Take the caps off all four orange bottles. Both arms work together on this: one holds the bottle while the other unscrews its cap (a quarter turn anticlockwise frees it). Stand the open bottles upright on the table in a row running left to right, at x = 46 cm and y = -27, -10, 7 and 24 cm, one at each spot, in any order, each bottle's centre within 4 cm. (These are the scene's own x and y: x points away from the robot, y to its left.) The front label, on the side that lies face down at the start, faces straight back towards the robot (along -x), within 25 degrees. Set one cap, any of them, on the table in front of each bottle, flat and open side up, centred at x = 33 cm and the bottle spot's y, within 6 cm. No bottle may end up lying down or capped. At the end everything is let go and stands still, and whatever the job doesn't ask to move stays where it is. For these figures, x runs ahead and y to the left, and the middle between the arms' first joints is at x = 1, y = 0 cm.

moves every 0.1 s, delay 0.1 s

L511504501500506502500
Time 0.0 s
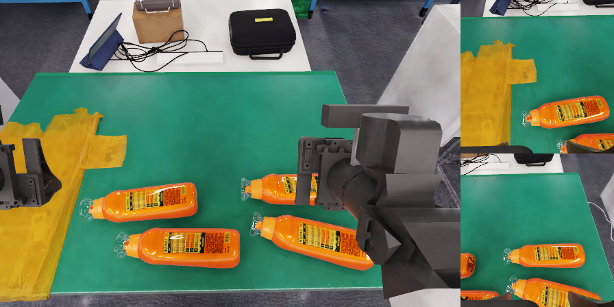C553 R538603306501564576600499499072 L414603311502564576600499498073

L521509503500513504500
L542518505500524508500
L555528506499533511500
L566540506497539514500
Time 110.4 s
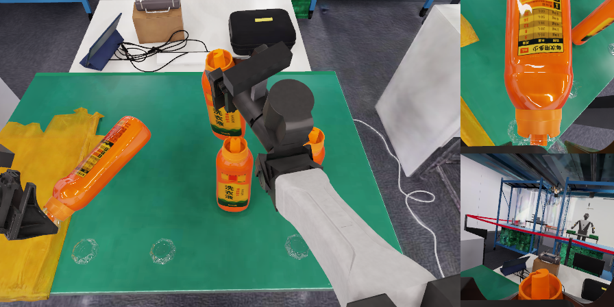C553 R490584357447478582585484550049 L407636306559572536578461451063

R429524490491499501490 L506477476492473485490
R428525488491499501490 L506477478493474485490
R429527486491498501490 L505478479493474485490
R429528486491498501490 L505479478493473485490
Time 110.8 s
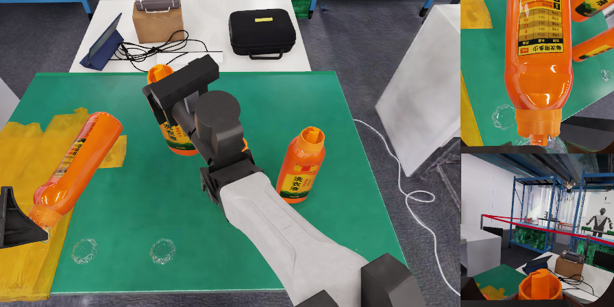C553 R463588351441481578581488558049 L406630298556569546583449477063

R431531485490498502490 L506479477492473485490
R431532484490499502490 L507478477492473484490
R432536481490498502490 L509477476491472483490
R432538480491498502490 L511478474490471482490
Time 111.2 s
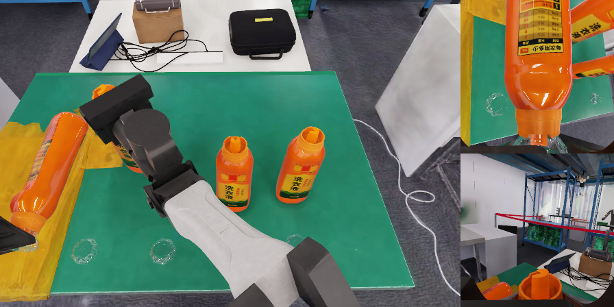C553 R438595343435485575576492565049 L405624291548567556580440503063

R443542483491499501490 L515479473489472481490
R452543486492500501490 L517480473489473480490
R472540492494502501490 L518484476489476481490
R486535498496503502490 L518487479490479482490
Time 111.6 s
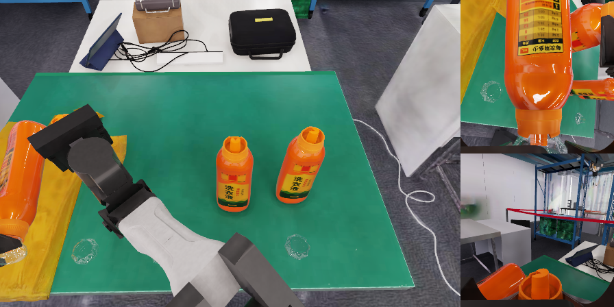C553 R418608335431490571572497569049 L406618284539565565568432528063

R496526502499504503490 L516490483491483484490
R501520503500504503490 L514493485492486486490
R502517501500503503490 L511496487493489488490
R502518499499502502490 L510498488494491490490
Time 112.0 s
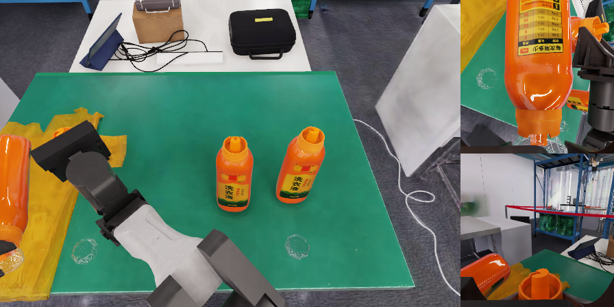C553 R415615336432490572573498569049 L408614280535565567554427542063

R502518498 L509500490495494492490
R503520498498502500490 L507502492496496494490
R503521497497502499490 L506503493497497495490
R503522497497502499490 L505504494498498496490
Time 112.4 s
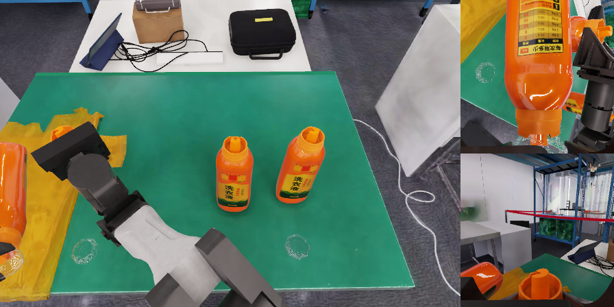C553 R415614336432487572573499568049 L410613279534565568549426547063

R503522497496502498490 L505503494498499496490
R503522497496502498490 L504503494498499497490
R502520498496501498490 L504502495499499497490
R500513498 L503501496
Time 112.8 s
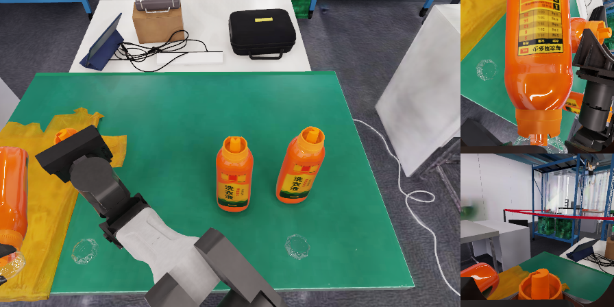C553 R416617336433489573574499567049 L410614278534566567547426548063

R499505498 L503500498
R499502498
R498502498
R498502498
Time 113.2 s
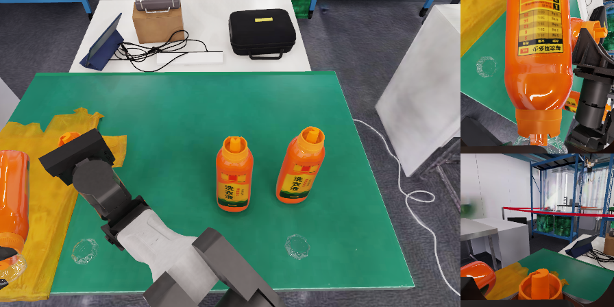C553 R416619336434490574575500567049 L411614277535565567545425549063

R499501498
R499502498
R499502499
R499501499
R499501499
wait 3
R500501499500500500526
R500501499500500500526
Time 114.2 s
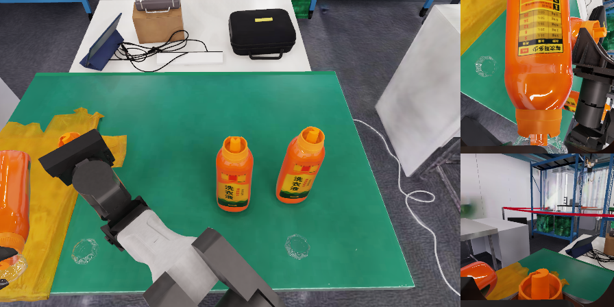C553 R416619336434490574574500567049 L411614277536565567545425549063

R500501499500500500525
R501500501500500499505
R503499503
R503499504
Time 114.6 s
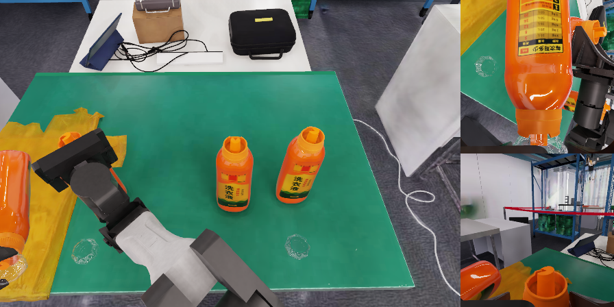C553 R415619335433490574574501567075 L411614277536565567545425549063

R503499503
R503499503
R502499503
R504494499 L502500498
R506488495 L504500496499500500490
R513477487 L510501492497500499490
R519464480 L514502488495500498490
R530445473505496497500 L523505479491500497490
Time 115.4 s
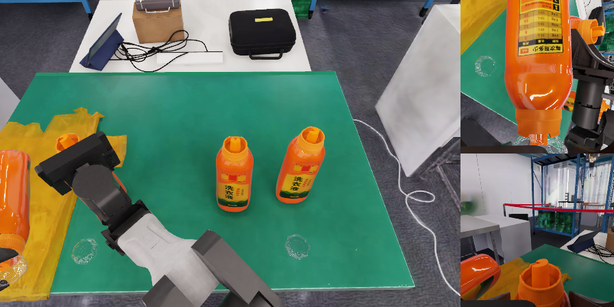C553 R417622333433494574574501567074 L412614276535565568545425548063

R538429469509492495500 L529507472488500496490
R549428463514483489500 L534507464485500494490
R557435462517476483500 L537506459482500493490
R562454464519471477500 L536503461481502493490
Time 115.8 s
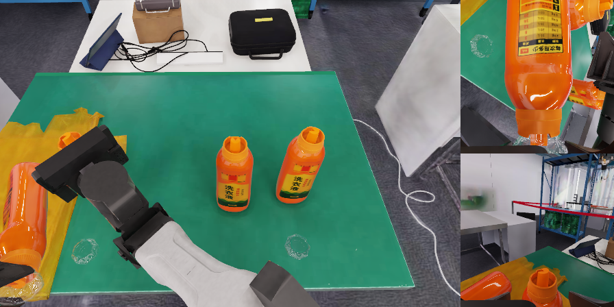C553 R429605323426494566567491574074 L422614269540567563544426551063

R560471462520467473500 L536500463482505492490
R555490455520463471500 L532496471483507491490
R552502449519461470500 L529492477485509491490
R551510444520461472500 L527489487488511491490
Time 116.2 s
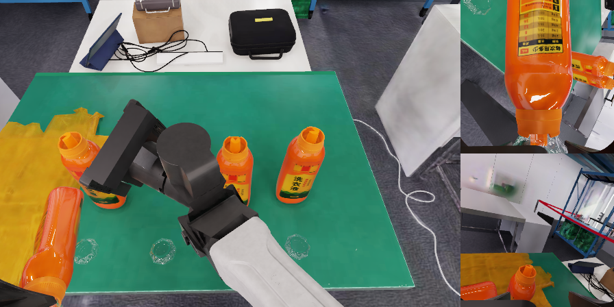C553 R453592317411501545541462583074 L434613259551570550543429555063

R550512441520461475500 L525485496492512491490
R544515440520464481500 L523482508495512491490
R538516442519466486500 L521480518499511491490
R530514444518470492500 L520479526503510492490
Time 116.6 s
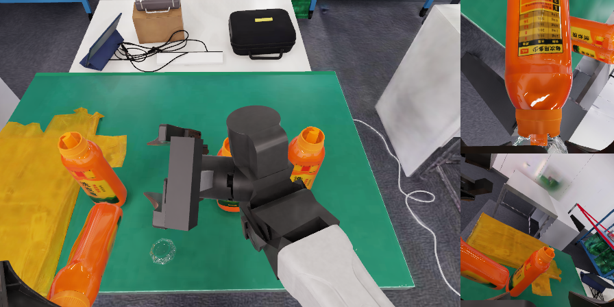C553 R471594306403518517503441580074 L443612255564570533545432557063

R526512446518473496500 L521478530505510492490
R519509448519476500500 L524476533506511492490
R515508448519478502500 L527474535507513491490
R500508455516482503500 L529474537508513490490
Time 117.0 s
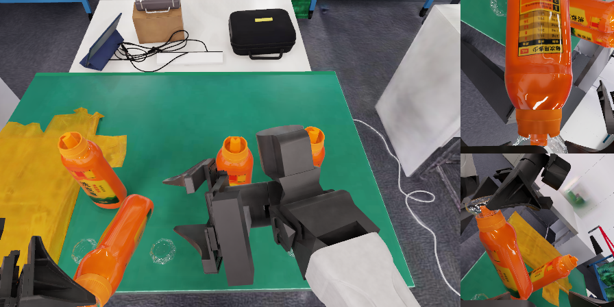C553 R480600294403524496480430568074 L451609261573565521547430553063

R488510462512486503500 L529475537508513490490
R482505474509492503500 L524477530508510491490
R479496485508495504500 L518481525507508493490
R486487497509498504500 L511485517506504495490
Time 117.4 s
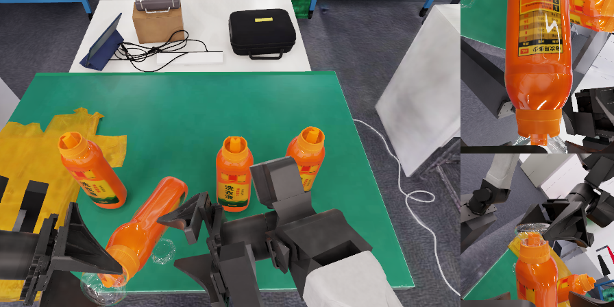C553 R477606283404524484472426561074 L459605270580559512548425546063

R493485504509501503500 L507489512505503497490
R497487505507501502500 L504491509505502498490
R498490503506501502500 L504492509504501499490
R498491501505501501500 L504492509504501499490
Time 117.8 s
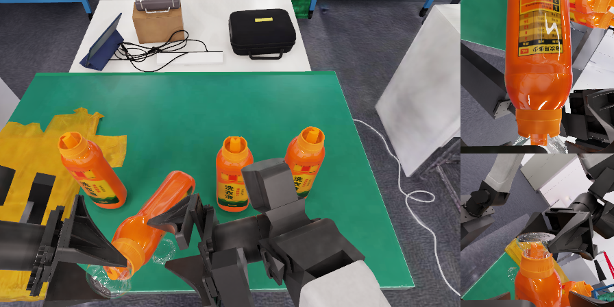C553 R475605283404522484473424558074 L460603271582557512547424545063

R499491501505501501500 L503493509504501499490
R499493500504501501500 L502494508504501499490
R499496500503501500500 L501497505
L501499502
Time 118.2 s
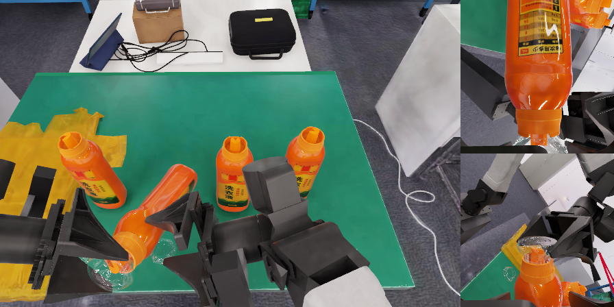C553 R475603284403521485474421556074 L461602273582556513546422542063

hold
R501502500
hold
hold
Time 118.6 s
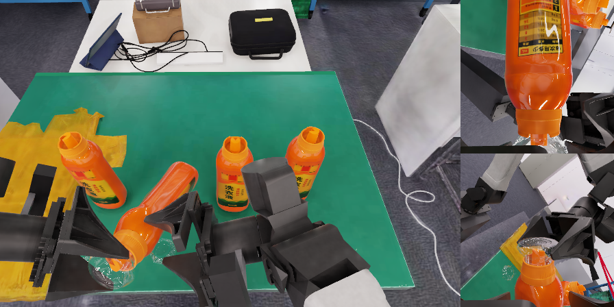C553 R474603284403522486474421555074 L461602274582555513546422542063

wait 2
R490503499499501500500
R483505499498502500500
R481504499498502500500
R482500503
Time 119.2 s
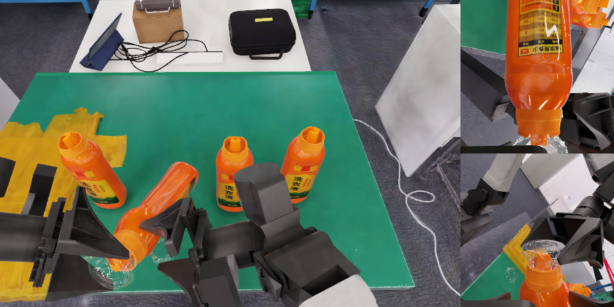C553 R472605282404523485473422557074 L461602274582555513546422541063

R485497506501503501500
R486498505
R487500504
R490501504
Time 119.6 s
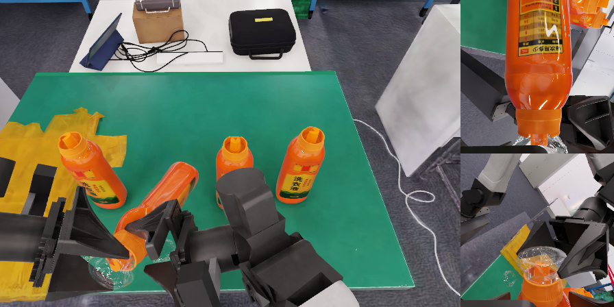C553 R467605282403522486474422557074 L461602274582555513546422541063

R491503504
R491505504
R490506503
R490507503
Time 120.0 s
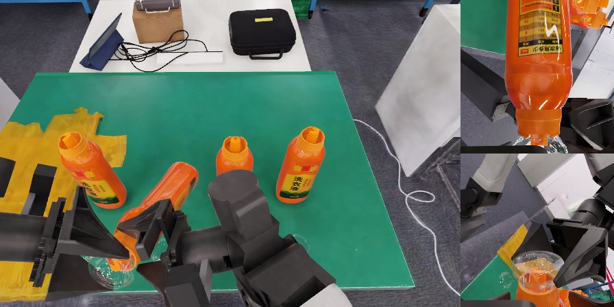C553 R464604282403522487475421556074 L461602274582555513546422541063

R492508503
R495509504
R497509504
R497508504
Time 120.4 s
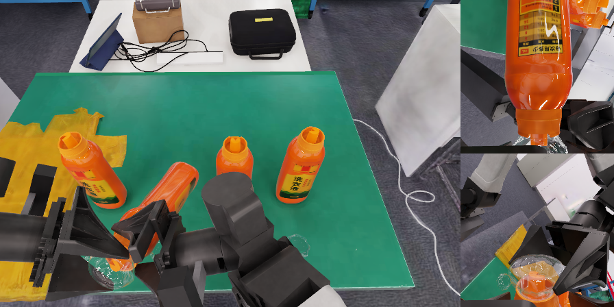C553 R463604281403521488475420555074 L461602274582555513546422541063

R497508504
R497508503
R498507502
R498503501
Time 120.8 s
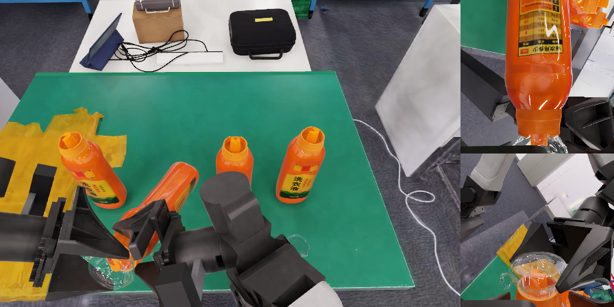C553 R463606282403522488475422557074 L461602274582555513546422541063

hold
hold
hold
R500500500500500500460
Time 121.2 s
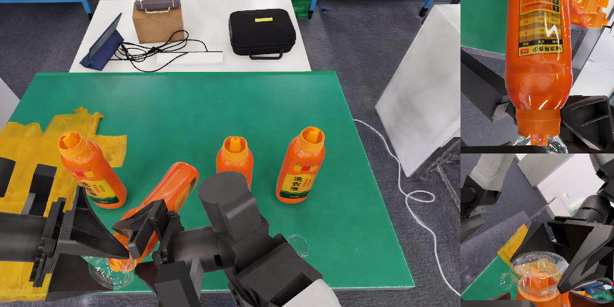C553 R462606282403522487475422557074 L461602274582555513546422541063

R500500500500500500460
R500500500500500500460
R500499500500500500460
R500499500500500500460
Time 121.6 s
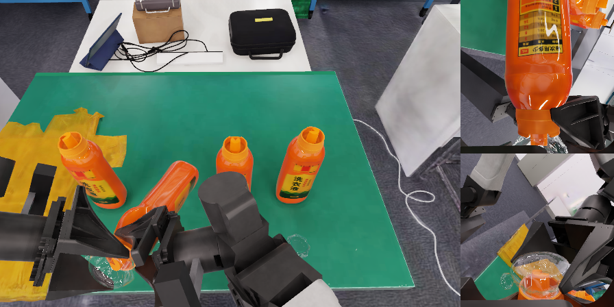C553 R462606282403522487475422557050 L461601274582555513546421541063

R500499500500500500460
R499496499498503505490 L499496498495498498490
R497493497496505510490 L498492497491496495490
R495487495492510517490 L496484495485492491490
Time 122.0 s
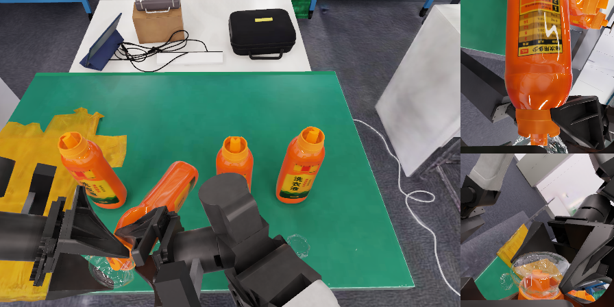C553 R462607282403520488477422558049 L461602274582556513547422542063

R494480493489513521490 L496476493480489487490
R493475492486516524490 L496470492476486484490
R493472490485517526490 L496467491475484483490
R493471488484518526490 L495466490474482483490
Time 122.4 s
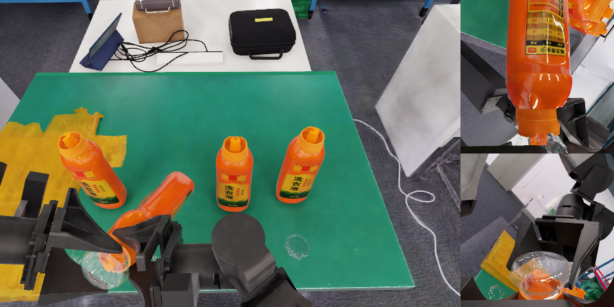C553 R459605281400502502500425566049 L460599273584552513537427557063

R494471488484519525490 L496466490473482483490
R495473488484520524490 L496466491472482483490
R495475489484520523490 L496468492472482484490
R496478489483521521490 L496471493472481486490
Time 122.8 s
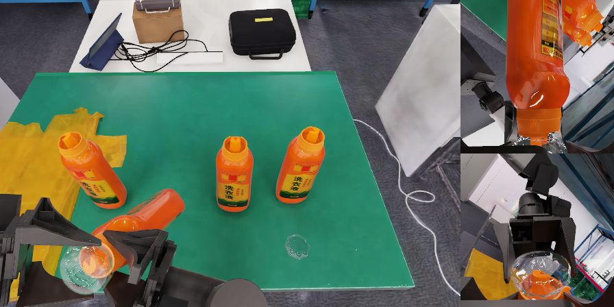C553 R456598277405479525532439572049 L458591270587545520516436575063

R496480489483521519490 L495473494472481486490
R497484490485518515490 L496476494474483488490
R498488492487516512490 L497479496476485489490
R498493496491510506490 L496477495482489492490
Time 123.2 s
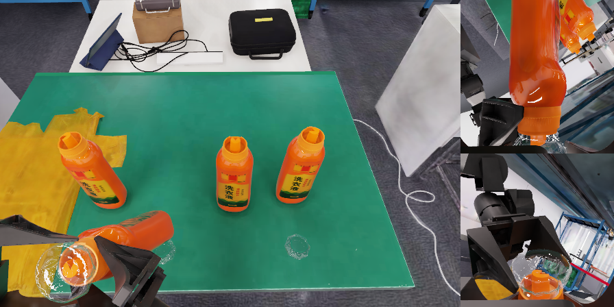C553 R454592273419467549559458569049 L457583266587542527496452587063

R497494498495504503490 L496473493487493494490
R496496500 L495468491492495496490
R497494501 L495469489492496498490
R498490501 L496486491489497499490
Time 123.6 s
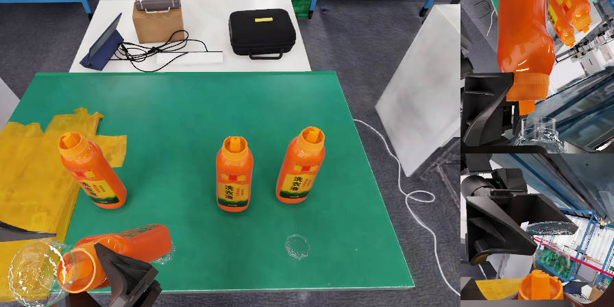C553 R453593271423468555563464569049 L456573264588538530489455589063

R499490501 L497498494489497499490
R499489501 L497508498489497500490
R499489501 L497508500490497501490
R500492500 L498508500491497501490
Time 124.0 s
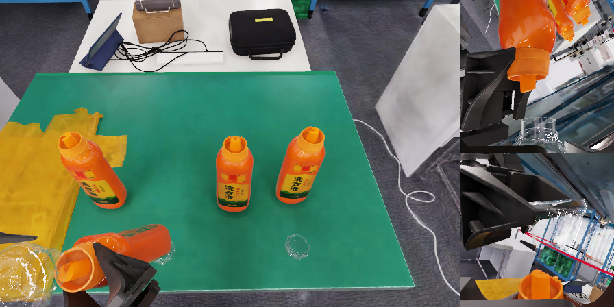C553 R453593272423469555563464569049 L456569262588537530488457589063

R501495500 L498507500492498501490
R501498500 L498506500494498501490
R501498500 L498505500495498501490
R501498500 L499504501
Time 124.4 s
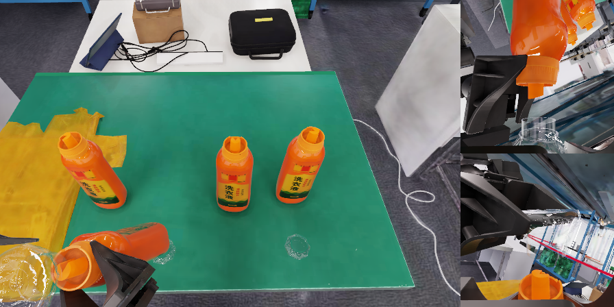C553 R452591272423468555563465569049 L456570261588538529486462592063

R501498500 L499503501
R501498500 L500502501
R501498500 L500502501
R501498500 L500502501
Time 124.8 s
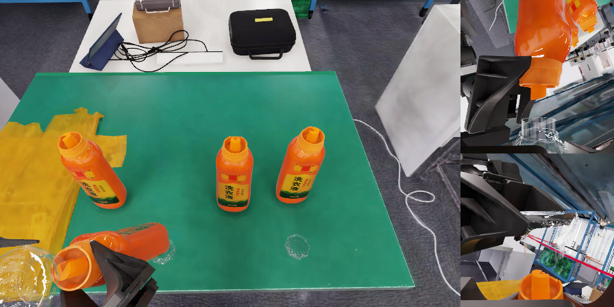C553 R452591272423468555563465569049 L456570261588539528486464592063

R501498500 L500501501
R501498500
R501498500
R501498500
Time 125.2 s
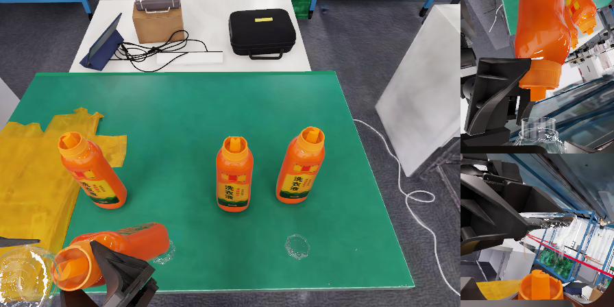C553 R453591272423468555563465569049 L456571261587540529486464592063

R507501505 L499502503506501501490
R512505509499501500490 L498505507511503502490
R522511518498501500490 L496512512522506505490
R529519523496501498490 L494519517530508507490
R531526527493499496490 L494529520538510510490
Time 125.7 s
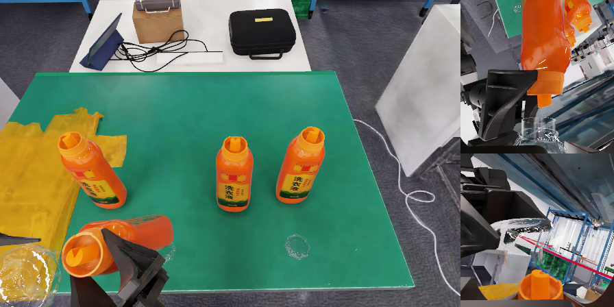C553 R458588276426465558568467566049 L455573263587540530489455589063

R528529527491498495490 L496533519543513511490
R521526527490496495490 L499538519547514512490
R516525527488495495490 L500541519550515513490
R510521527487494496490 L505544520551516513490
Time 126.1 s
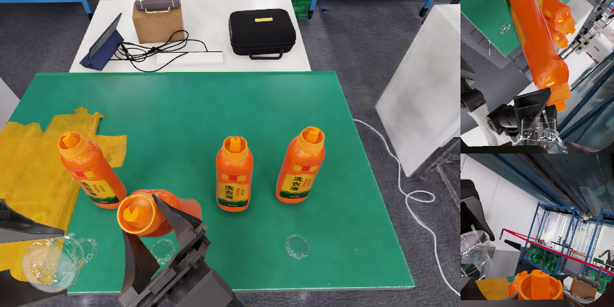C553 R470590289431467564572470563049 L453584270586538534504429571063

R505513529487495497490 L509546521552516514490
R498504530488495499490 L516548524552516515490
R494505532487495499490 L520549528552515515490
R491510534486495499490 L526549531552514514490
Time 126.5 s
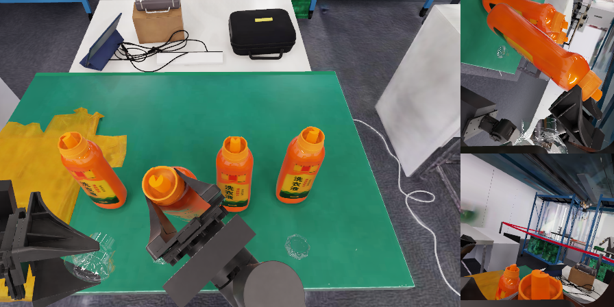C553 R474589300431473567573476564049 L457599276587535534524409534063

R490514535486496499490 L529549533553512513490
R487516535486496500490 L534549535553511512490
R486516535486497500490 L536547537554510511490
R485516535487497500490 L539545539555510511490
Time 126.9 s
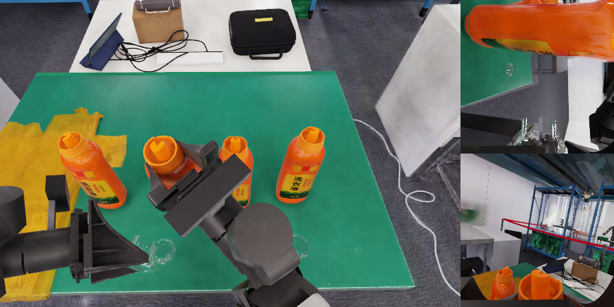C553 R473587311431478569573483567049 L467617282588534533538408491063

R485516536488497500490 L540544539556509510490
R484521536488498501490 L543541539557509509490
R484525535488499501490 L544540539557509508490
R482532532488499501490 L546538541556509507490
